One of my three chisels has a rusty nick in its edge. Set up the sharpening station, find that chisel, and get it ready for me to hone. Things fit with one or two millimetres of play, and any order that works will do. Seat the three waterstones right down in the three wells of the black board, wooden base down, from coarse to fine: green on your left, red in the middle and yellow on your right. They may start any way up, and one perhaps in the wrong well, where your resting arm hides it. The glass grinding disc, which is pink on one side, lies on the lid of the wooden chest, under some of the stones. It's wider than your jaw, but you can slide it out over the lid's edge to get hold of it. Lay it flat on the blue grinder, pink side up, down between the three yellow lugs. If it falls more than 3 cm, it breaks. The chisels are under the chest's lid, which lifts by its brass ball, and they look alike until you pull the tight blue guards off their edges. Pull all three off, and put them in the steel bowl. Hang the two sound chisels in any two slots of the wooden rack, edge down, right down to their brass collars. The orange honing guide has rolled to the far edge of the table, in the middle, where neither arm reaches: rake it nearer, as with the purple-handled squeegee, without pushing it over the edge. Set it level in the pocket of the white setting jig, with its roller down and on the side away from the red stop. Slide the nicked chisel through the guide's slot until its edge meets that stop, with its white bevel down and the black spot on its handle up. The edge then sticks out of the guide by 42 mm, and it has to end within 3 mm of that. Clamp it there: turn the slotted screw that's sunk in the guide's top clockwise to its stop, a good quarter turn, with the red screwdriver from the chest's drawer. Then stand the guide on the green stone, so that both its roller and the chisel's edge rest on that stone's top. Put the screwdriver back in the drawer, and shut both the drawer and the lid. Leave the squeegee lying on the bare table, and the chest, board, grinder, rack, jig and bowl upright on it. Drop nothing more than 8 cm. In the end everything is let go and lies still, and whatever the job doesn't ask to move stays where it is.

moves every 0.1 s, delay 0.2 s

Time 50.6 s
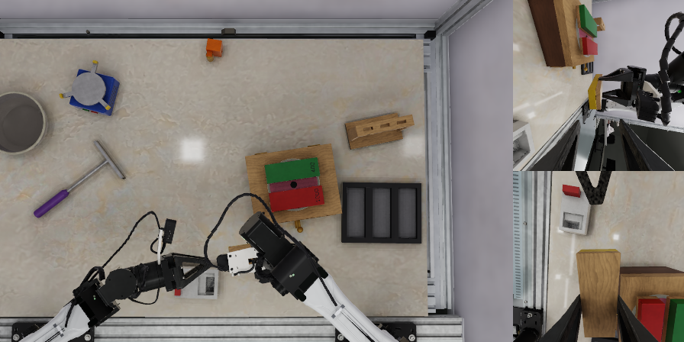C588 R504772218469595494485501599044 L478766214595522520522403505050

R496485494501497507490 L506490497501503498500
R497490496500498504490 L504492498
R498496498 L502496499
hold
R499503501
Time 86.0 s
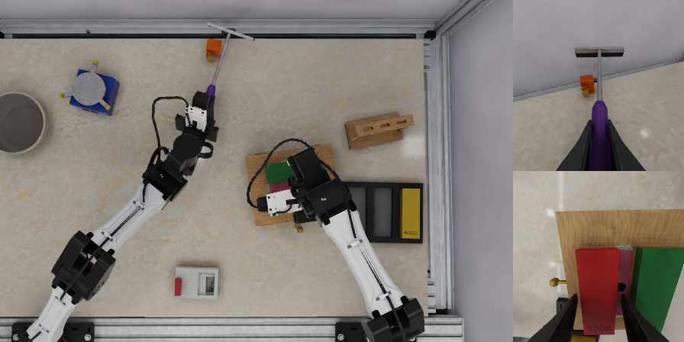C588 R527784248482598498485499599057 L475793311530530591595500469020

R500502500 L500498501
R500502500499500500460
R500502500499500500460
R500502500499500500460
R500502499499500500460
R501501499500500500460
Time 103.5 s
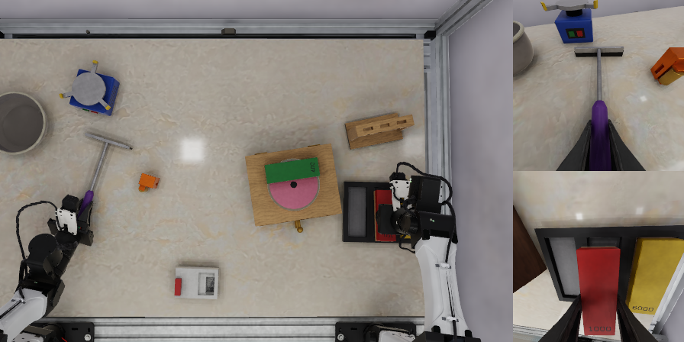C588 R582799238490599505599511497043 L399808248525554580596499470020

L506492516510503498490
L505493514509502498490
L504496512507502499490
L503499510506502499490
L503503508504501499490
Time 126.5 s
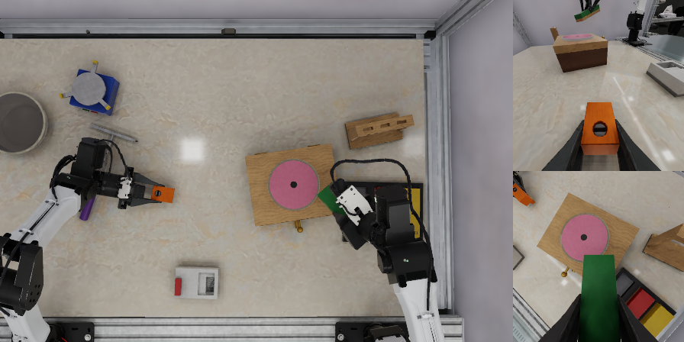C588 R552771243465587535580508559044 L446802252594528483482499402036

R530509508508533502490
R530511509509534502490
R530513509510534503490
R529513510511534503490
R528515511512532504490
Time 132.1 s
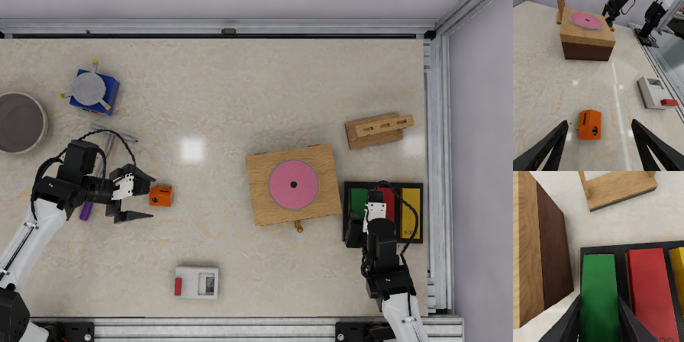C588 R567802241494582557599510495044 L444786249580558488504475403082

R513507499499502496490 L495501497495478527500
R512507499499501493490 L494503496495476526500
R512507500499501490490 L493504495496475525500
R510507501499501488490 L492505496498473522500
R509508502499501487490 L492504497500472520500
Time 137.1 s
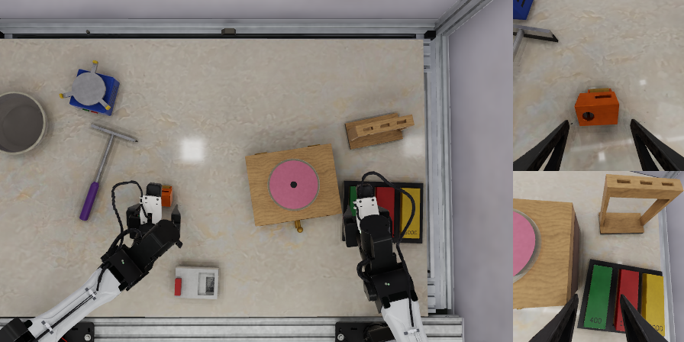C588 R564785245500581558597486520052 L444804245506580559599501489080

R487479507490473489500 L503504514
R487481507490472489500 L503503512
R486484507490472490500 L503502510
R486485507491471491500 L502501510
R486487508491471492500 L502501510
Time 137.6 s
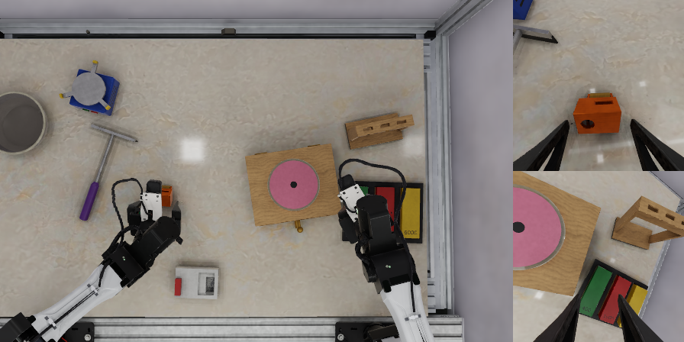C588 R560779248498589545584477550050 L444805246506580560599500490080

R486488507491471493500 L502502508
R486489508491470494495 L502502504
R485490508492470495495 L501502500
R485491507491470496495
R485491507491470497500
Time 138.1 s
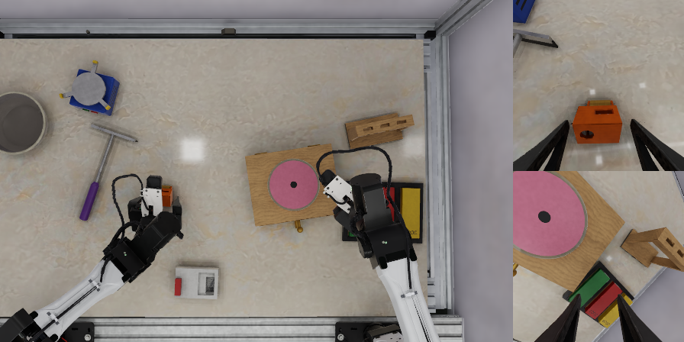C588 R556777252494595532561478576045 L444805249506579561600500491080

R485493507491470498500
R485496506491470498500
R485499505491469499500
R485501505491469500500
R486503505492471501500
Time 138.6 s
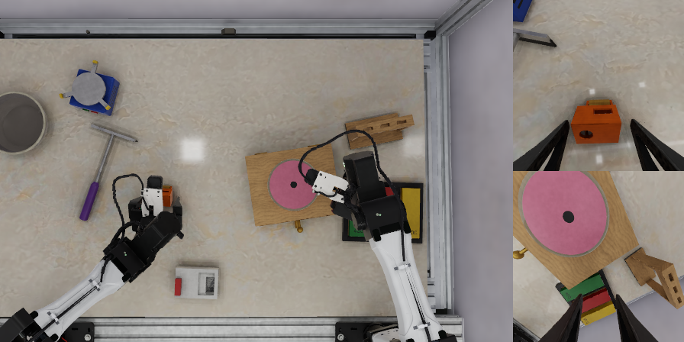C588 R551776255492598518531486594043 L445805249506580560600499491080

R487504504493474502500
R488503502494477502500
R490500501496484503500
R491498501496486503500
R491498502496487504500
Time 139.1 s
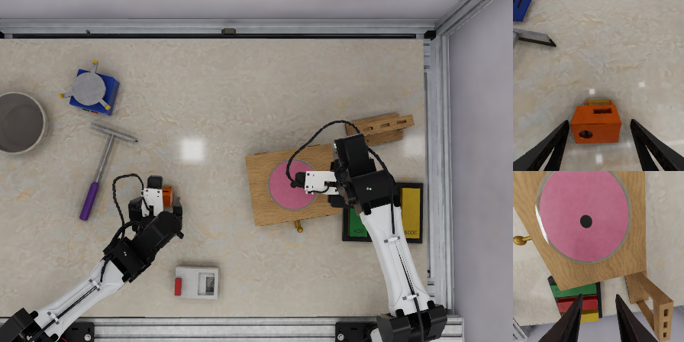C588 R548780258490599506503495600043 L445805249506580560600499491080

R491499504496486504500
R490502504496485504500
R492501501496488503500
R493498500498492503500
R494496499499495503500
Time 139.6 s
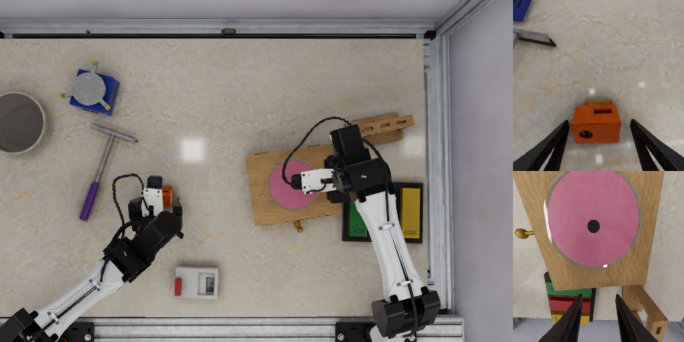C588 R547782259489599499489499599043 L445805249506580560600499491080

R495494499500497504500
R496494500500498504500
R496494500500499504500
R497495501500499503500
R498496501
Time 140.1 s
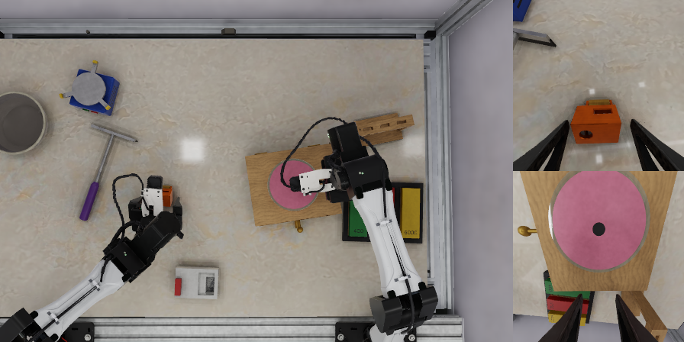C588 R546782259488599498485500599043 L445805249506580560600499491080

R499498501
hold
hold
R502501501
R502501501
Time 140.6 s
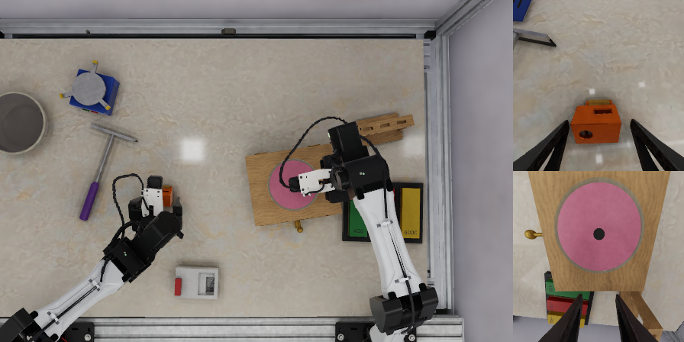C588 R545780259486599498484500599043 L445805249506580560600499491080

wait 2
L500500500500500500460
L500500500500500500460
L500500500500500500460
L500500500500500500460
L500500500500500500460
L500500500500500500460
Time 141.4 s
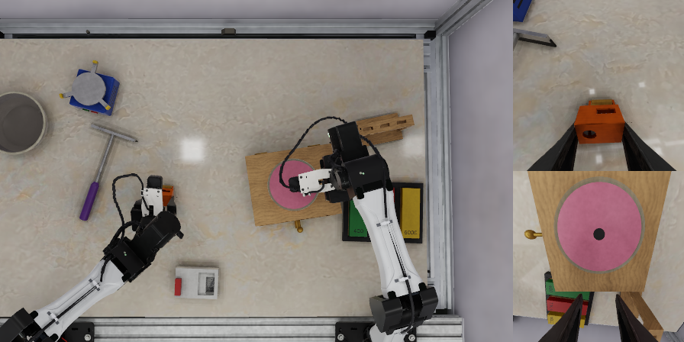C588 R545781259486599498484500599043 L444805249506580560600499491052

R500503501 L501485499
R499506501 L501470497499501501490
R499508501 L501458496499502501490
R498512501 L508451490498508503490
R498516501 L515449484498515505490
R498518501 L519458475496521508490
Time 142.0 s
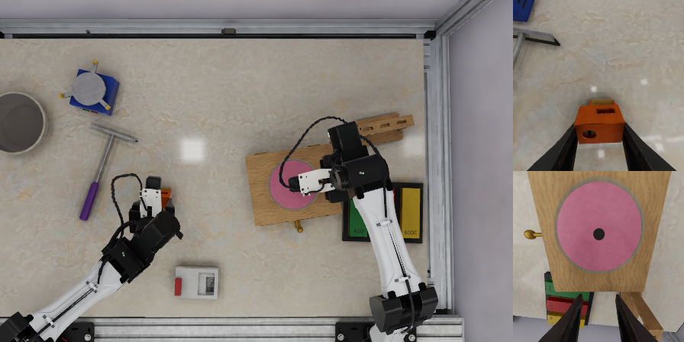C588 R545781259486599498484500599043 L443800247505582557599502490052

R498516502 L521467467494525511490
R497515503 L521475463493527512490
R497514503 L520477464493527513490
R497513502 L519477465494527512490
R497512502 L520477465494527511490
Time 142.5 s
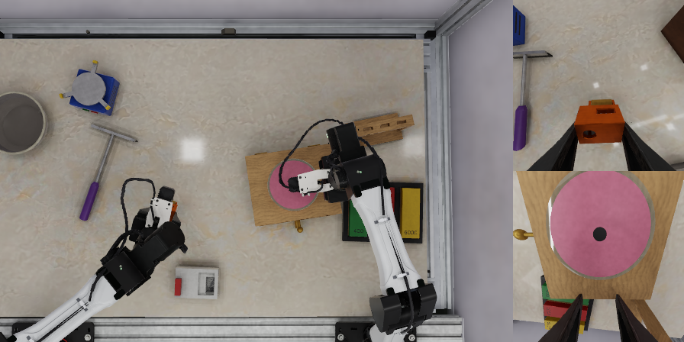C588 R545785259486599497484501599043 L449791238508587549593511464052

R497511501 L520479465494528511490
R497510501 L520480464494528511490
R497509500 L519483464494528511490
R497507500 L519486463493528512490
R497507500 L518491463492528513490
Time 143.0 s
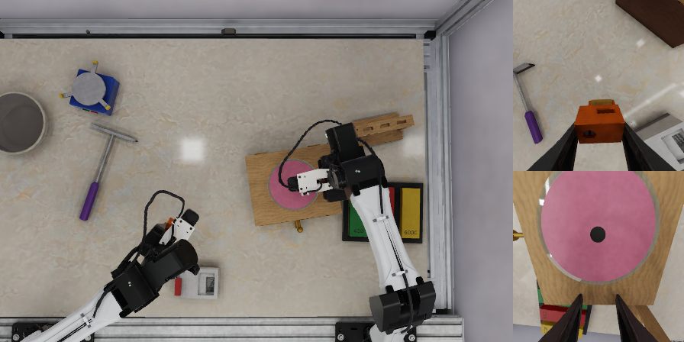C588 R545788259486599497484500599043 L456785227511591540575519437052

R497506499 L517494463492528513490
R497506499 L516498462491528514490
R497505499 L515499461491528514490
R497503500 L516499461491528514490
L516500461491529513490
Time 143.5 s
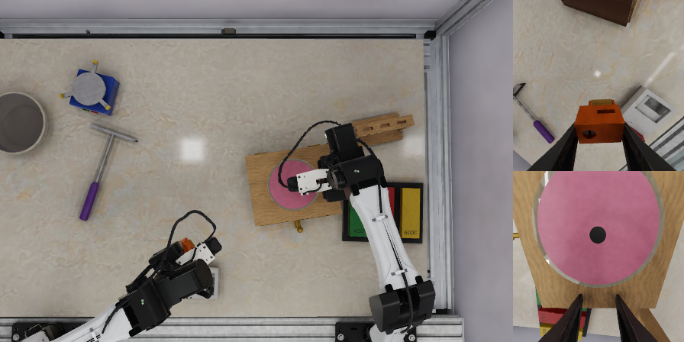C588 R544789259486599497484500599043 L463781216510595529549521415052

L514503460491529513490
L513506460491529513490
L508506470493521510490
L507507473493519509490
L505508476494517508490
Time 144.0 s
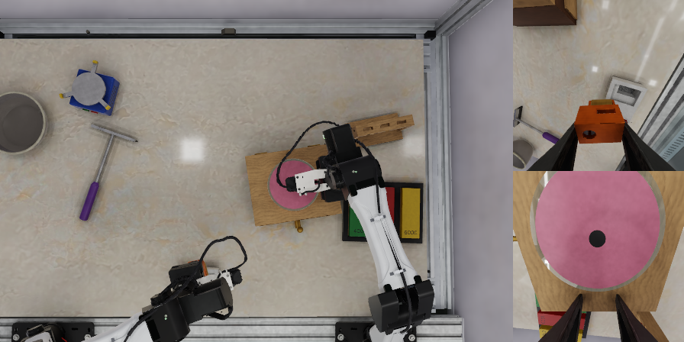C588 R544789259486599498484500599043 L470782205506598519517518403052

L507507476494516508490
L506505480495513506490
L503507484496509505490
L499508489497506504490
L499510491497504503490
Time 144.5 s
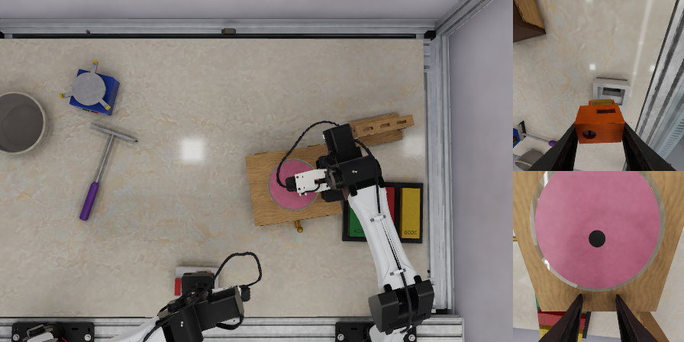C588 R544789259486599498484500599043 L473785200502599514502514401052

L499513491497503503490
L499515491497503503490
L499518491497503503490
L500517491498503503490
L500514491498503503490
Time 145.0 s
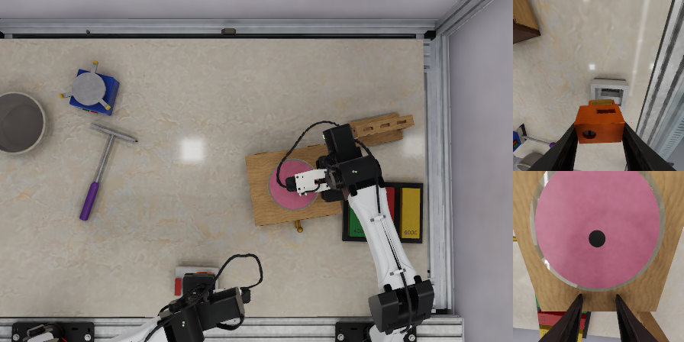C588 R544789259486599498484500599043 L473786200502599514500514401052

L501511492498502502490
L500509491498502502490
L500509491498502503490
L499508491498502503490
L499508491498502503490
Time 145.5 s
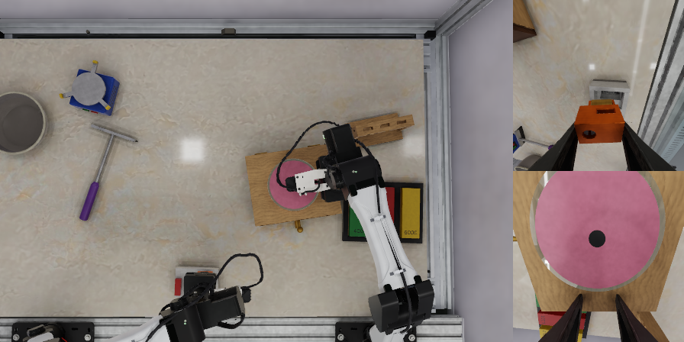C588 R544789259486599498484500599043 L473788200502599514499514401052

L499506492498502502490
L498504494498501502490
L498502497
L498501499
L498501500
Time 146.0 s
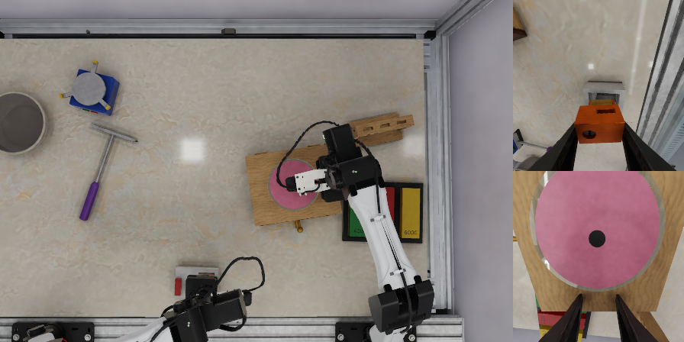C588 R544789259486599498484500599043 L473790197501599513498513401052

L498499500
L498499500
L498499500
hold
hold
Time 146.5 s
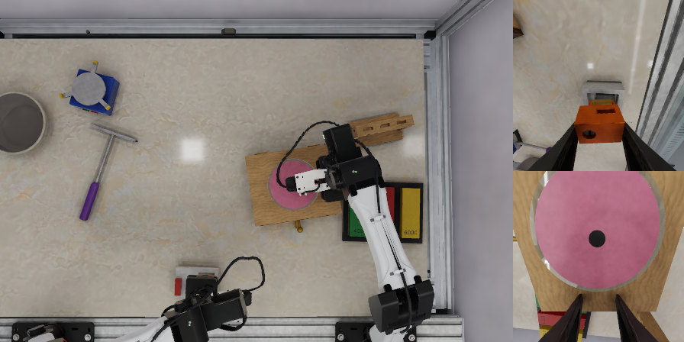C588 R544789259486599498484500599043 L473790197500599512497512401052

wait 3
R500501499 L501506500499500500490
R499502499499500499500 L502513500499500501490
R496503498 L502517499
R494504497 L501520500
R490504497499500501500 L501517500
